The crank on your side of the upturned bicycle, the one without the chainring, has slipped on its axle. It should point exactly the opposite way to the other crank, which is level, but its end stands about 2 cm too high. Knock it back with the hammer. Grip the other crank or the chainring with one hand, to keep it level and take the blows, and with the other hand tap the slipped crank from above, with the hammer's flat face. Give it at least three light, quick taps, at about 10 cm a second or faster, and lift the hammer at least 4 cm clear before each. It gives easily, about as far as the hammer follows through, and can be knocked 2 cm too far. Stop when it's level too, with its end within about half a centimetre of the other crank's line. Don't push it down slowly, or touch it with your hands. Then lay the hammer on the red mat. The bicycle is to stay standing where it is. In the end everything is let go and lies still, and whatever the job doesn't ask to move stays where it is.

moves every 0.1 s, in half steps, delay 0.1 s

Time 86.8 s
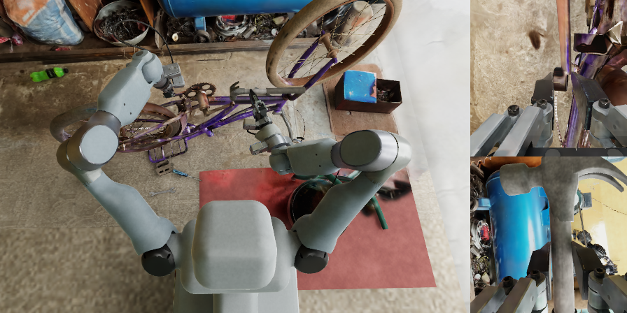C573 R507709381467495594508400498019e576631293 L426739396504598520526518405018e402638294

R498482510508498500490
R498484504e512506501
R496482502e512506499
R496482502
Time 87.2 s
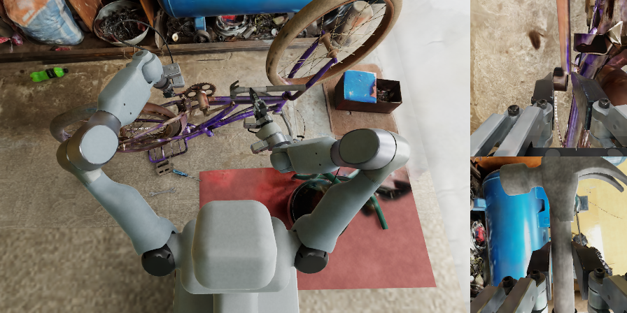C573 R507709382466494594507400496019e576632294 L426739396504598520526518405018e402638294

R494482502
R498486502
R498490502
R498492500
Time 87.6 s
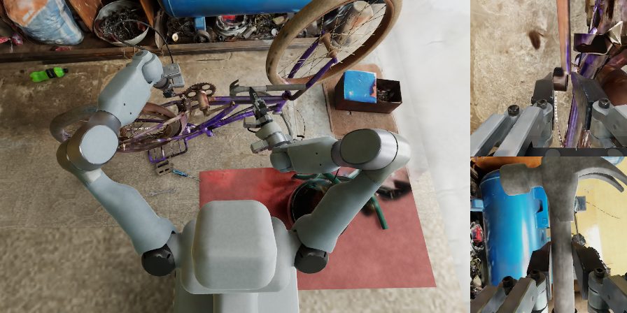C573 R507708382466492594507400494019e576633294 L426739396504598520526518405018e402638294

R500494500
hold
hold
hold
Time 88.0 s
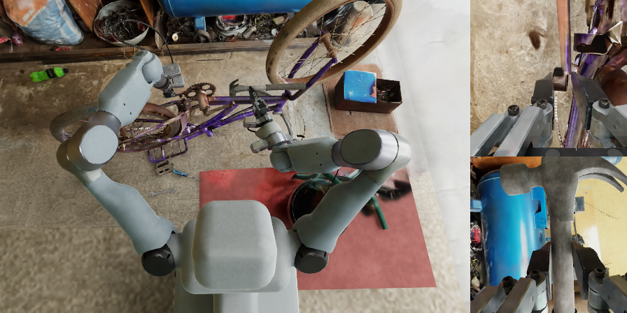C573 R507707382466492594508400494019e576633294 L426739396504598520526518405018e402638294

hold
R496530506494498496490
R494560510488496493490
R496582510482498491490
R500584510480500491490e499524524
R500580510480500491490e503526522
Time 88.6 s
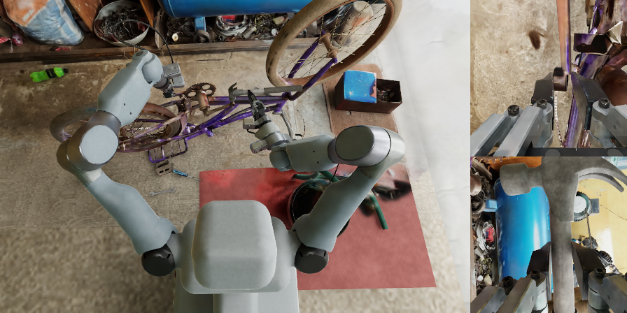C573 R505718384464501593503400502019e575635297 L426739396504598520526518405018e402638294

R502502502500502502490
R502426492518500509490
R503410488522500509490
R502430490516500507490
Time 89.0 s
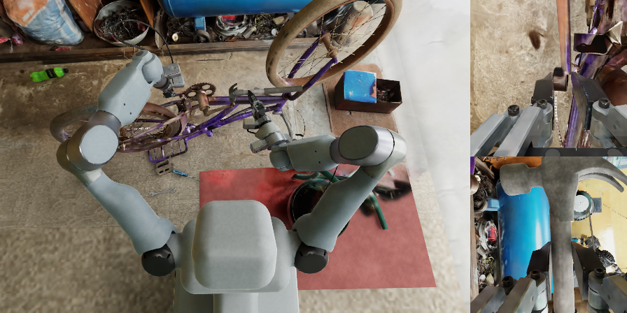C573 R506715384465497593504400499019e578636297 L426739396504598520526518405018e402638294

R500470494506500504490e518502491
R498490498e514506497
R498504498
R498508498
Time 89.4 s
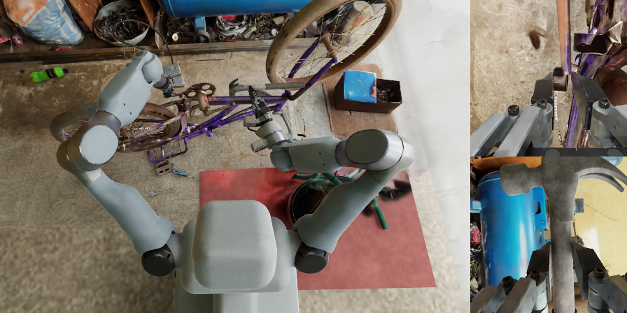C573 R506707383465491593507400493019e581635294 L426739396504598520526518405018e402638294

R500506498
R500506498
R500504498
hold
hold
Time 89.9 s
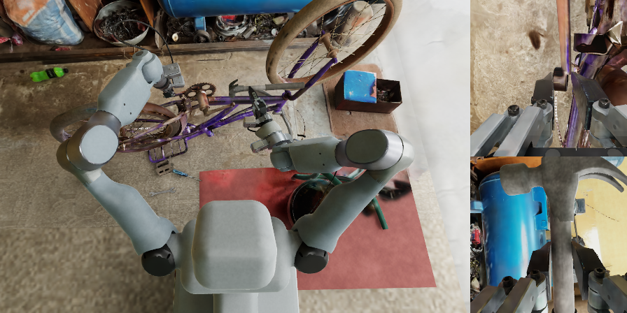C573 R506708383465492593507400494019e581636294 L426739396504598520526518405018e402638294

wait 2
R498530504494500496490
R498556508486500493490
R498574510482500493490
R500572510484500493490
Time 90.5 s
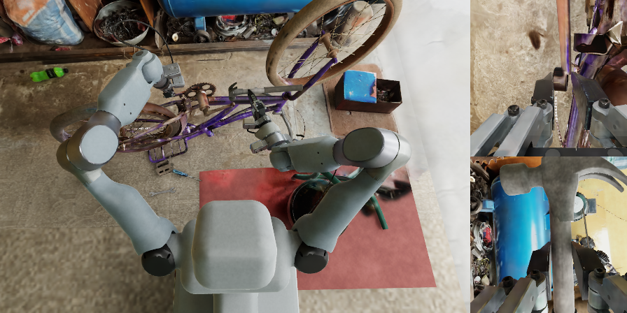C573 R505716383464499593504400500019e579636296 L426739396504598520526518405018e402638294

R498574510482500491490
R502498502500500500490
R504420494520500509490
R504406492524500509490
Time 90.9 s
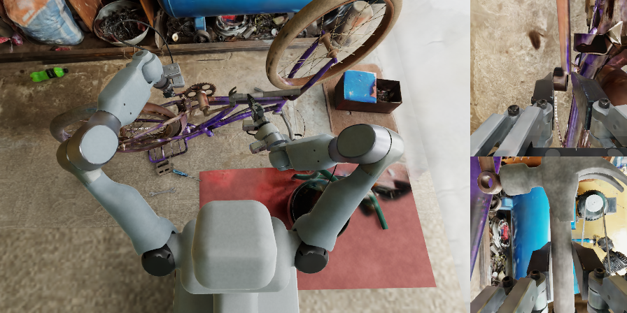C573 R506721384464504593502400505019e578638298 L426739396504598520526518405018e402638294

R502432492516500507490e523494481
R500468494508500502490e516500491
R498484498
R496496500
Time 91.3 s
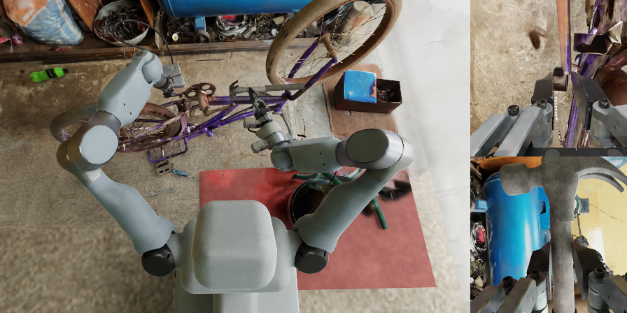C573 R506711383465494593506400496019e581637295 L426739396504598520526518405018e402638294

R498496500
hold
R498496500
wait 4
R500522504494500498490
R498546506488500495490
R498570508482500493490
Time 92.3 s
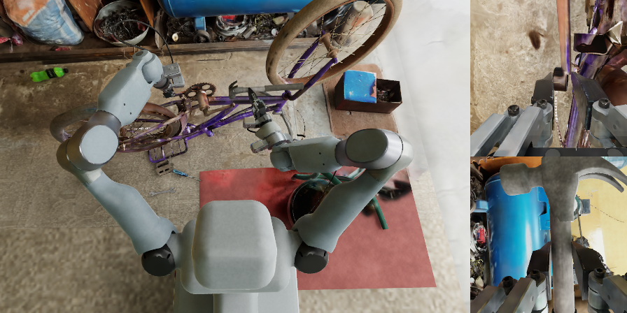C573 R506712383464496593505400497019e581637295 L426739396504598520526518405018e402638294

R500578508482500493490
R502578510482502493490
R504504502500502500490
R504426492518500507490
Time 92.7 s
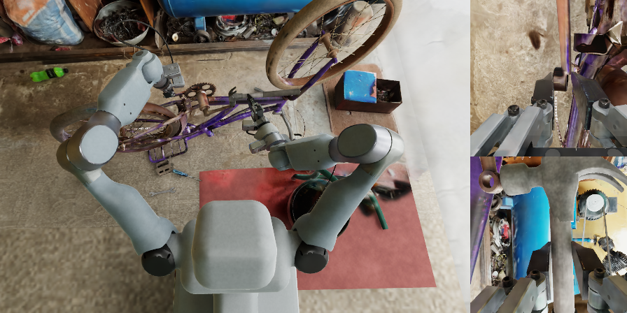C573 R505725385465507593501400507019e578639299 L426739396504598520526518405018e402638294

R504412490520498509490
R502440492514500507490
R502476496506500504490
R500494498
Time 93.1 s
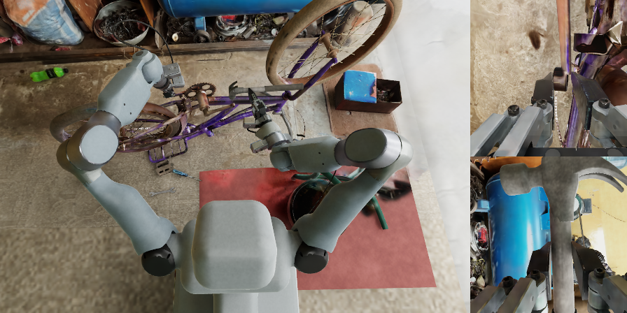C573 R506711383465494593505400496019e581637295 L426739396504598520526518405018e402638294

hold
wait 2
R502522502494500498490
R500544504488500495490
R498564508484500493490
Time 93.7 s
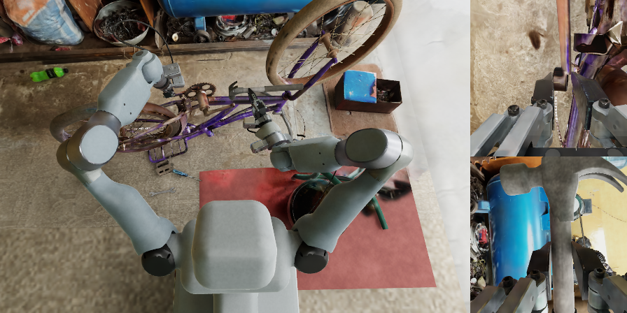C573 R506713383464496593505400498019e581637296 L426739396504598520526518405018e402638294

R498574510482500491490
R500578510482502491490
R502500502502502500490
R502426492520500507490
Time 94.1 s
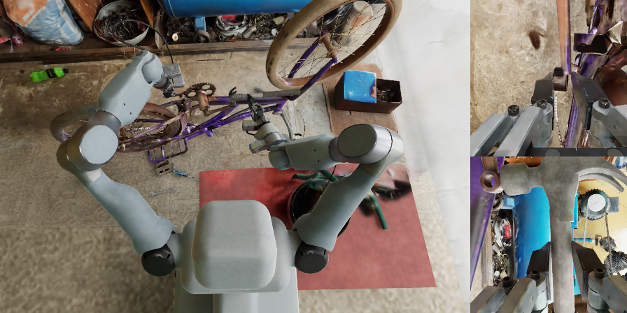C573 R505725385465507593501400508019e578639299 L426739396504598520526518405018e402638294

R502412490522498509490
R500436492514500507490
R502472496506500502490
R498488498
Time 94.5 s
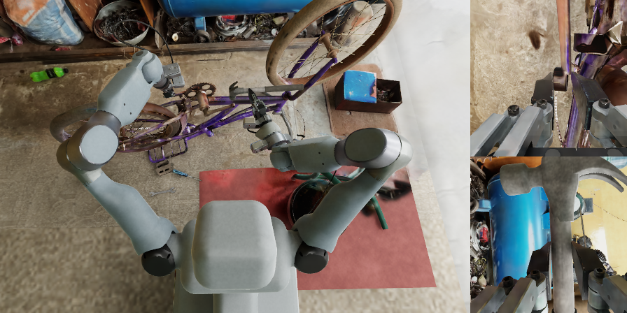C573 R506712383465495593505400497019e581637295 L426739396504598520526518405018e402638294

hold
hold
hold
R501500486492506504490 L500500500500500500517
R501502472484510507490 L500500500500500500517
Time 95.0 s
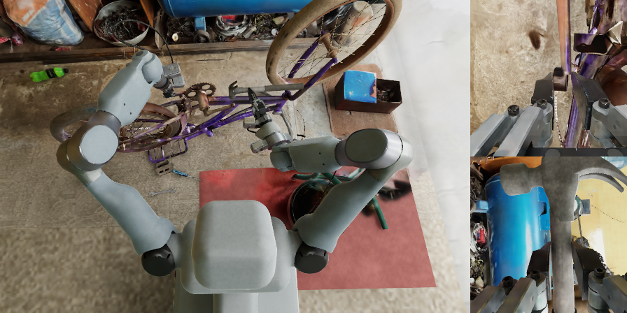C573 R506711383466495594506400497019e581636295 L426739396504598520526518405018e402638294

R490508454476510509490 L500500500500500500515
R488518445471514511490 L500500500500500500505
R486530445471514513490e484482491 L500486496
R484538447471514513490e472482499 L500472492
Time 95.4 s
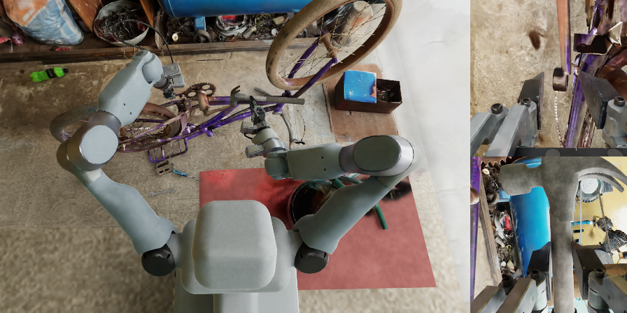C573 R507715375476511597513402515019e583634291 L427739396504598519526518405033e402638293

R484544451471514511490 L496454490
R484544453471514511490 L495446486
R486552457471516513490 L493442486e509468472
R486554459471516513490e467496515 L493444484e511470474
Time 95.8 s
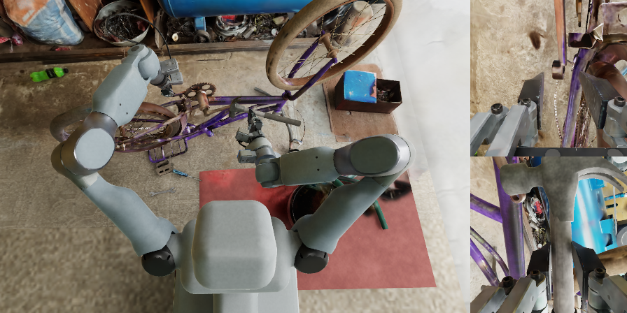C573 R507725365488531594525409533019e579632292 L427730393504598520526518405033e402634290

R486558461471514513490e463494514 L493444484500500500527
R488556463473514513490 L495444484500498500527
R490558465475516513490 L495442486500498500519
R490562465475514513490 L495442488500500502505
